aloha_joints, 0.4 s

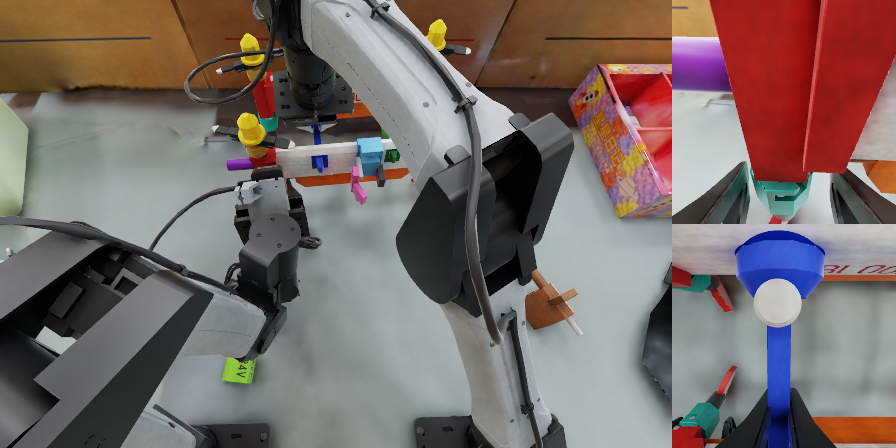R joints 29 135 139 -81 6 24, 448 28 151, 25 2 -97, 8 -100 0, 10. L joints -29 103 20 67 -35 -11, 371 103 85, 97 12 -23, 13 -99 2, 51. Camera 80 6 553, 43 -1 -90, -3 -100 0
[-0.506, 1.799, 0.348, 1.165, -0.617, -0.189, 0.52, 0.505, 2.352, 2.421, -1.405, 0.107, 0.412, 0.10]

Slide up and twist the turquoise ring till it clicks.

[-0.539, 1.741, 0.304, 1.137, -0.651, -0.197, 0.53, 0.505, 2.352, 2.421, -1.405, 0.107, 0.412, 0.00]
